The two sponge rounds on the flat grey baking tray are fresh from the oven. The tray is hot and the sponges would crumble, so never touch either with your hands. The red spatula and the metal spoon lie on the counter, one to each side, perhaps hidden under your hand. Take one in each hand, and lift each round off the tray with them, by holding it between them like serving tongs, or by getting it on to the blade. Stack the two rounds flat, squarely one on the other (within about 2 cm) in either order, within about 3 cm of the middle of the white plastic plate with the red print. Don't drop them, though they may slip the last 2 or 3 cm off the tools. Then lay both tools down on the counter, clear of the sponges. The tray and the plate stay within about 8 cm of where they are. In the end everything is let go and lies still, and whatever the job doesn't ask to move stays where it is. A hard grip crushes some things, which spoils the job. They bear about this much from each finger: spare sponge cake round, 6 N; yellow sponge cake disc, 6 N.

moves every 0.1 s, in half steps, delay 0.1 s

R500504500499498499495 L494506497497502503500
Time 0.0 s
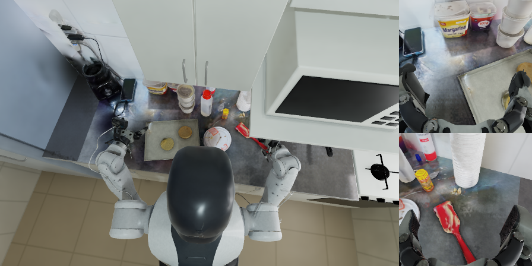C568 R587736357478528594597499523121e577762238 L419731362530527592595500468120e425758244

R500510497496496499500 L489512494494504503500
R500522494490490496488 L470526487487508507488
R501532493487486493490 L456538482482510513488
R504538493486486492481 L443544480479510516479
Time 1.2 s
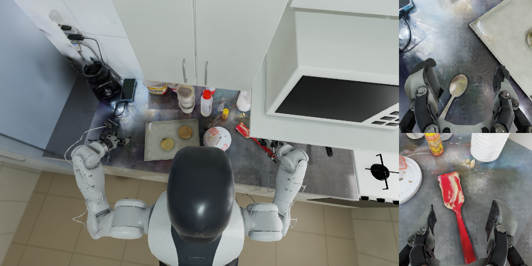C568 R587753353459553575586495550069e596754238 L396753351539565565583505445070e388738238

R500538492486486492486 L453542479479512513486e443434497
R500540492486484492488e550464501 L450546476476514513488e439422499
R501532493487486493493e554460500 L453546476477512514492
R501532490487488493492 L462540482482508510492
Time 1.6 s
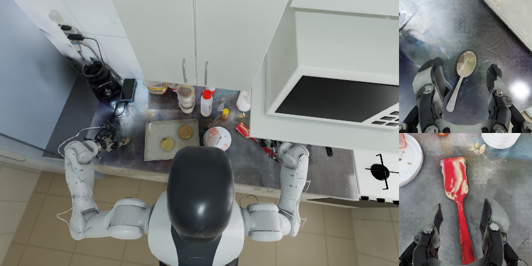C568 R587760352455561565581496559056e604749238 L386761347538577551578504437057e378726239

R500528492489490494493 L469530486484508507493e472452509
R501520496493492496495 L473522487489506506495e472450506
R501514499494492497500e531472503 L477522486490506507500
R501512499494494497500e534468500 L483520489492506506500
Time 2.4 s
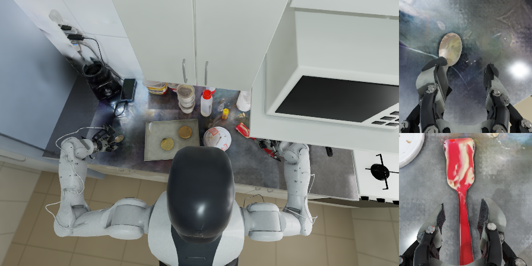C568 R586765350453568556575498566049e613741239 L379767344536584540573501432050e372715242

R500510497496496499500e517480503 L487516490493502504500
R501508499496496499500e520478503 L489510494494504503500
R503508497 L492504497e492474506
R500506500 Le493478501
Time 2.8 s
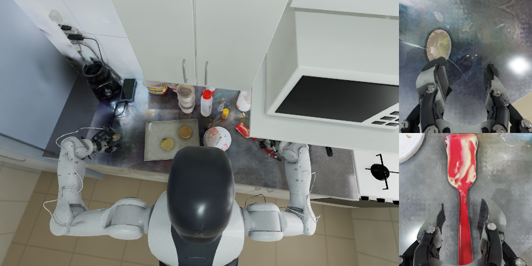C568 R587767350452570553573499568049e615739239 L377769343536586537572500430050e371711242

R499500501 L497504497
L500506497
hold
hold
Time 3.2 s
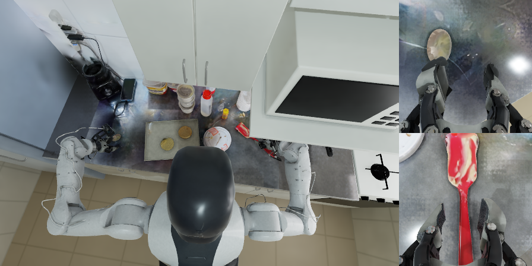C568 R586767350452570553573499568049e615739240 L377770342535586536572500430050e370709243

hold
L484500507500494500500
L468500513500490500500
L458498520500488500500
L458496520501488501500e492472517
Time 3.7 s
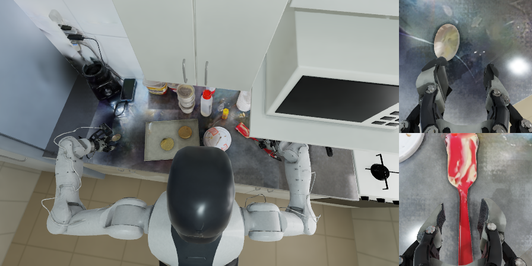C568 R586767350452570553573499568049e615739240 L372770344533587538576499435050e370708244

L465496519501488501500e492468514
L470500510499492501500
L479500507499494499500
L483496509500494500500
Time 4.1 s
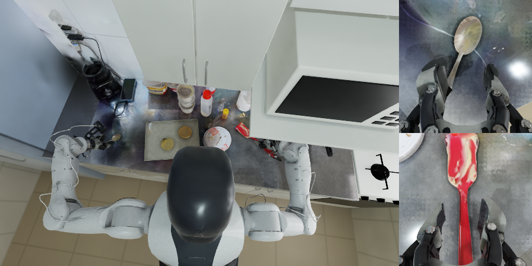C568 R586767350452570553573499568049e615739240 L366770347530586540580500440050e369705247

L486496509
L487498507500496500500e497482508
L487498507e496480507
L484500504500496500500
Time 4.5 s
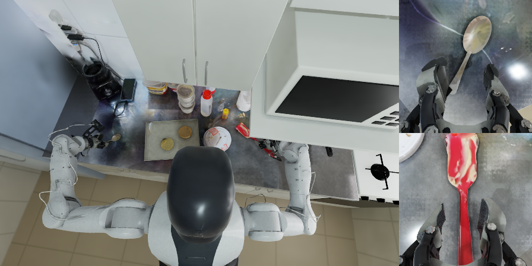C568 R586767350452570553573499568049e615739240 L363770348529587541582500442050e368703248

L490498504
L496498504
hold
hold
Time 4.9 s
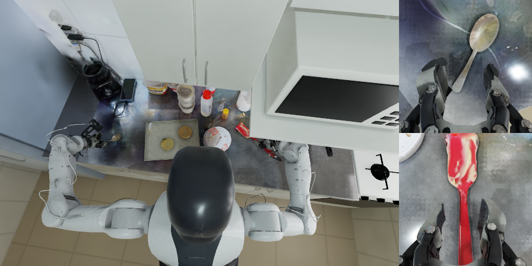C568 R586767350452570553573499568049e615739240 L361770349528586542583500444050e368703249

hold
hold
R501510499500500500494 L501510501
R501520499500500500494 L500520503500504500500
R501526496500500500489 L501522501
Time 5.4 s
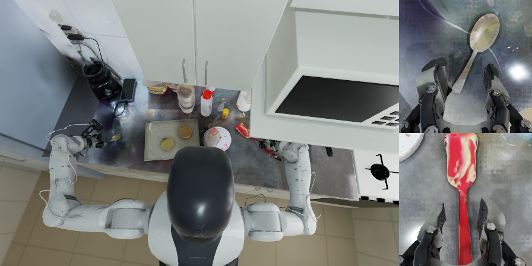C568 R587768350452570554573498568045e615739239 L361772349529587541582500442050e369704250

R501524496500500500491 L501516504501504499500
R500520497499500501495e507492493 L500514503
R500518497e511488494 L501514504e499494510
R503516494 L501508504e496484507
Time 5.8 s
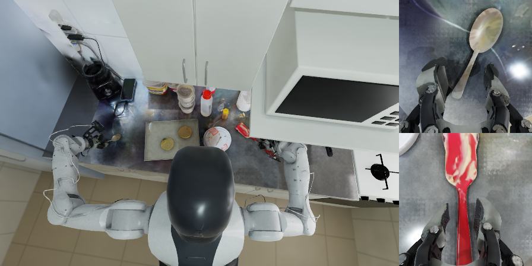C568 R587772350451569554573498568037e614739239 L362775350531586541581500441050e370707251

R501516496499500499495 L496508499499502501495
R500516497499500499495 L497510500499502501495
R499516496 L499510501
R499510499500500500467e508490497 L501506501500500500460
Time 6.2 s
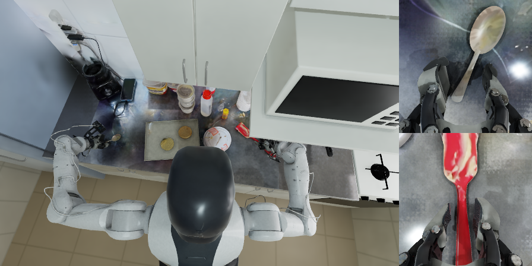C568 R587774350452570553573498568033e615739238 L361777350530587540580500440046e369706252

R499506499500500500467e510488496 L500500500500500500460e497488500
R501506496499500499480 L500500500500500500468e496488499
R501506496 L500500500500500500487
R500504497 L500498503501498501491
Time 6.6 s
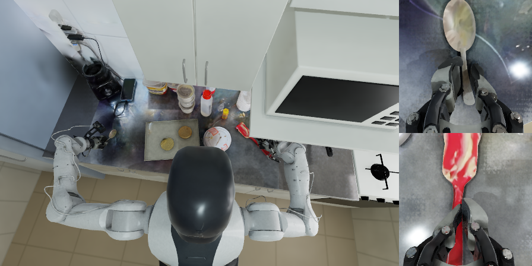C568 R587774350452569554573498568000e616738238 L361777350530587540580500440010e369705253

L499500501501498501491
L501500499500500500491
hold
hold
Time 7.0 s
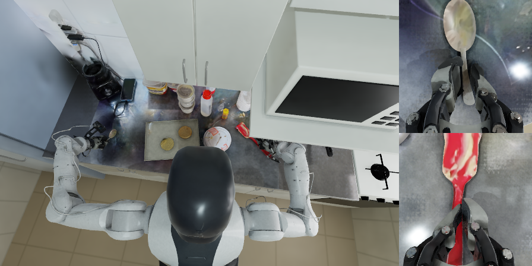C568 R587775350452570554573498568000e616738238 L361777350530587540580500441010e369705252

hold
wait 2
R500490500500500497516
R500480497501500496516
R500476494510500487530
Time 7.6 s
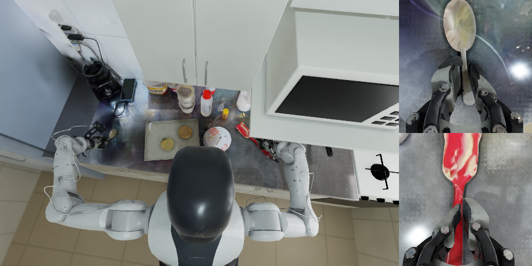C568 R587773349453570554573497568013e616738237 L361777350530587540580500441010e369705252

R499480490514500480521
R493488487515498479520e498496467
R494492489517498477511e497498466
R496498490508500486506
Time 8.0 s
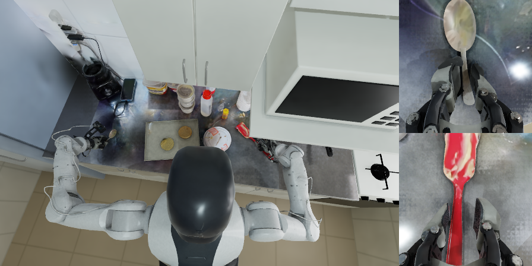C568 R587770348465570562571477566040e615737232 L361777350530587540580500441010e369705252

R493500496
hold
hold
hold
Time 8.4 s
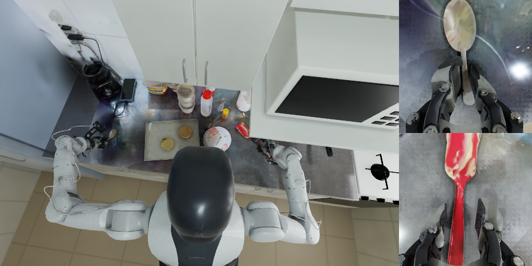C568 R587770347466570563571476566041e615738230 L361777350530587540580500441010e369705252

R499506499
R499514499
R499518499499500501493
R499518499499500501493
R500516500500500500495
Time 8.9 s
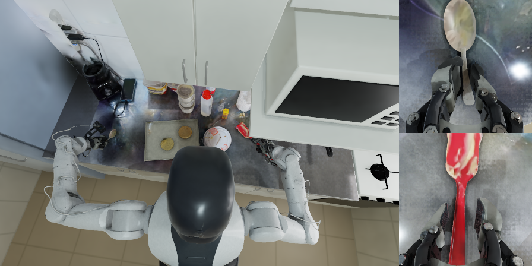C568 R586773347466570563571476566036e614738230 L361777350530587540580500441010e369705252

R499512499
R500514497
R501514499e506492497
R501512499499500501465e507490499
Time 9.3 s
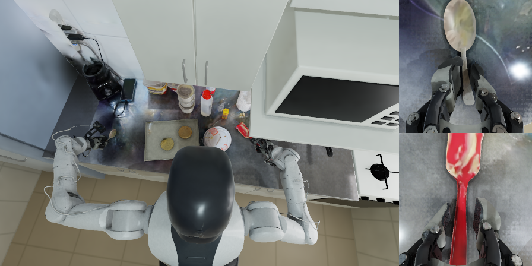C568 R586775347466570563571475566035e614739230 L361777350530587540580500441010e369705252

R501506499497500500465
R501504499500500500478
R501502499500500500486
R501502499500500500486
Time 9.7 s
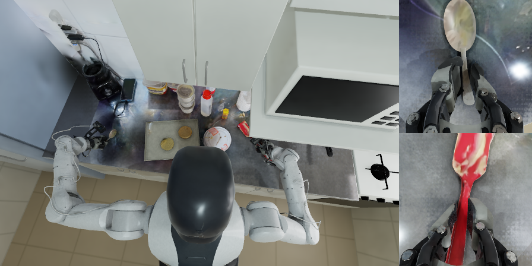C568 R586775347466570563571476566015e615738230 L361777350530587540580500441010e369705252

R501502499500500500486
hold
hold
hold
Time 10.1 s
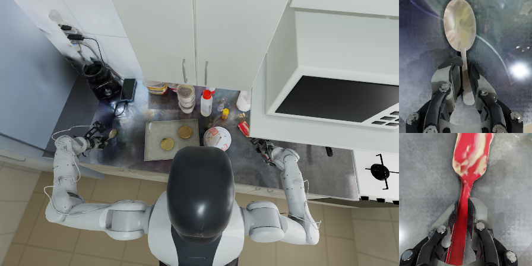C568 R586775347466570563571476566015e615737230 L361777350530587540580500441010e369704252

hold
R500488500 L501490501
R500474500497500500490 L503480500500502500491
R500452506494494494490 L521472501496508504491
R500436514493488490490 L540468503490512507491
R499448516496490493490 L537474508493512504491
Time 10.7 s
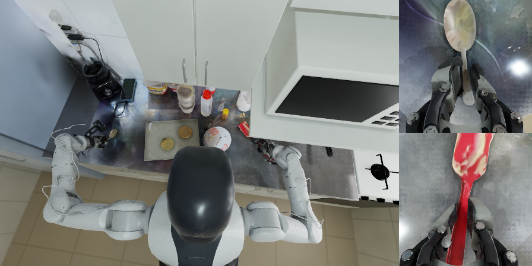C568 R586769347466574557568478570015e618734232 L366773349529589535578499437010e369703253

R499470510499494496490 L521484507497508503491
R500484506497496497490 L516492504497504503491e499488507
R499484507 L514492503e497488506
R499484507500496497490 L511490503497504503491
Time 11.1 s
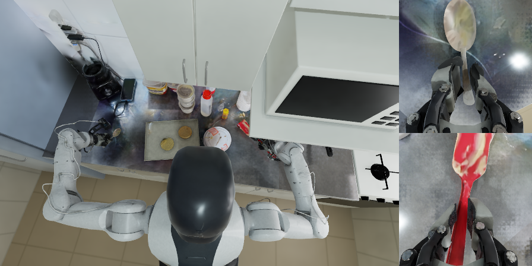C568 R586765348466577554565478572015e622729237 L369771350529590532576499435010e369702254

R499484507497496497490 L514492503497506503491
R499488507 L511494506
R500490506 L506498503
R500494503
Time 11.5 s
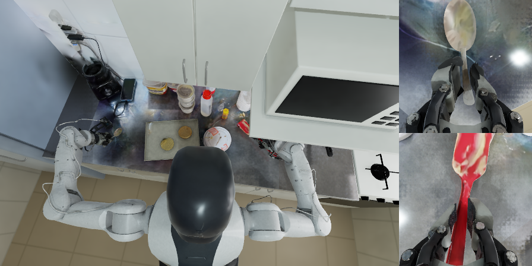C568 R586764348466578552564478574015e623727239 L371770350528591530574499433010e369702255

R500494503
R500494503
R500494503
R500494503
R499496501
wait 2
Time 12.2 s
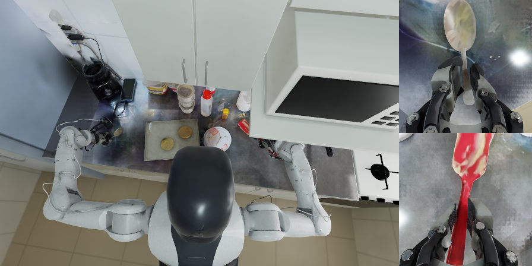C568 R586764348466578553564478574015e623727240 L371770350528591530574499433010e369702255

hold
R497498500 L500498500
R497496500 L503496500
R487492501499494499490 L517494503500504500491
R479490501497492497490 L528492503499506501491
R463490503496486496490 L552494507499512501491
R449490503494482494490 L569494510499516501491
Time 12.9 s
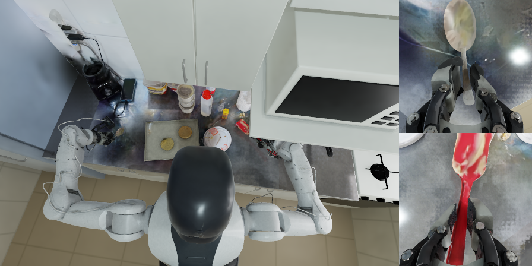C568 R582762349464579549559479578015e624726243 L376769351529592528571499429010e369702256

R467492502497488494490 L550496507500510500491
R466490503499488496490 L547496507500510503491
R455492503494484494490 L559496508499514504491
R446488506496482496490 L572494510499516501491
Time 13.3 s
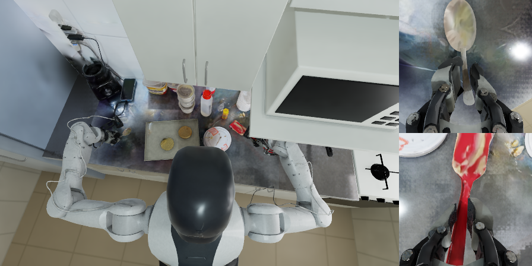C568 R573761349462582542550479584015e623725250 L388769352529593524564500423010e370705259

R446486509497482494490 L571494511499514501491
R443488509496480493490e492492554 L574494511499516501491
R441488509497482494490e493484555 L574494511500516500491e509504528
R449490509497482492490 L572494512500516503491e509498531
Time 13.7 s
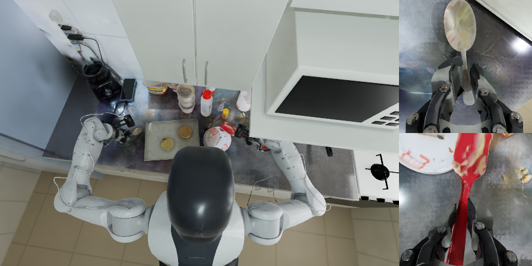C568 R562758350461585535538480590015e620726261 L402768354531593519555499417010e373709264

R442490507496482493490 L571494511499516504491
R441488509496482496490 L574494511499516501491
R439488510497482494490e482484558 L574494511499516501491
R439490510497482492490e482474558 L575494512500516503491e517500540
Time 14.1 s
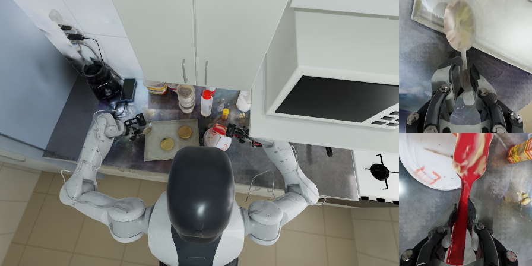C568 R550757351461588527525481595015e615726272 L415768355529595514546499411010e376711271

R441490509497482492490 L576494511501516501491e516492541
R439490507499482493490 L571496511500516503491
R436492507499480493490 L574498511499516504491
R439494507496482493490e472470554 L571498511500514503491
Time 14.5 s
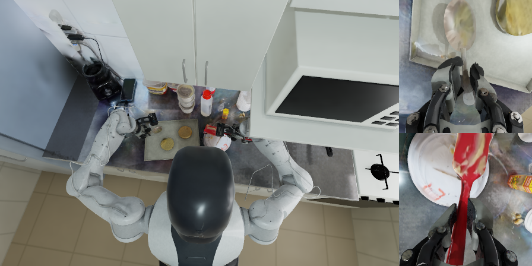C568 R538755352463590521511482598015e610723282 L431767357529595510535499406010e380711279

R465496507497490494490e489466537 L542498508500510500491e511482528
R473496507500492494490 L533498507499508501491e506474525
R470500504500492494490 L527500507500506506491
R466500503499490496490 L537500506500506503491
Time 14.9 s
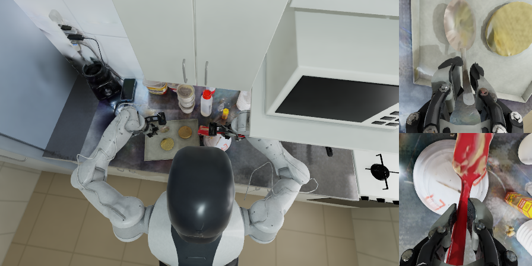C568 R530754353465592517503483598015e607719289 L439767359529596508528500404010e383710285

R475500503500492497490e494466523 L530502504499506501491
R482500504500494497490e501460518 L523500506e504476518
R490500504 L518500504500504500491e500468514
R494500503 L503498503
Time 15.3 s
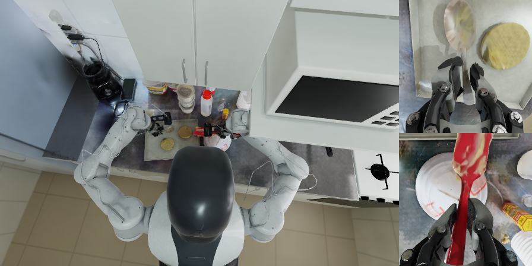C568 R526754354465593516499483598015e605714293 L445767359528596507525499403010e386709288

R492502500499496499490 L506500503
R490502501e501464513 L511502503500502500491
R487502501499496499490e501456516 L516502501e503478511
R494500506500496494490 L514500503501504501491e501472513
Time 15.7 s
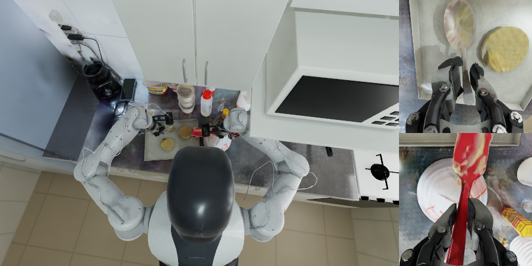C568 R523754353465593514496484599015e604711295 L448768360529596506523499403010e386706290

R497502503
hold
Re504484501
Re504484501
